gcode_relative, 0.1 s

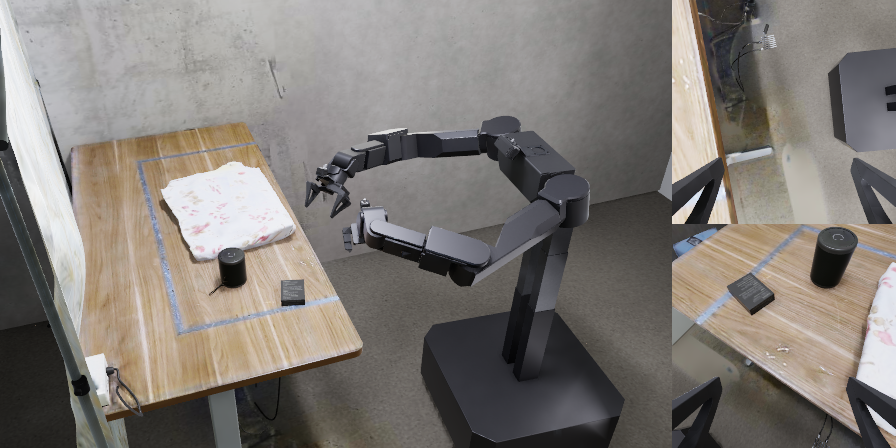R 758 -113 157, 61 49 -63, 62 -78 -1, 99. L 657 65 117, -4 -42 -91, -100 10 0, 99. Base. Camera 1119 1551 1263, -20 -80 -56, -97 24 0

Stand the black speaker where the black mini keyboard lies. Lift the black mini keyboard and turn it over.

T1 G91 G1 X0.0 Y0.0 Z0.0 A0.0 B0.0 C0.0 S99.5
M100 (base) 4.2 2.6 -0.1
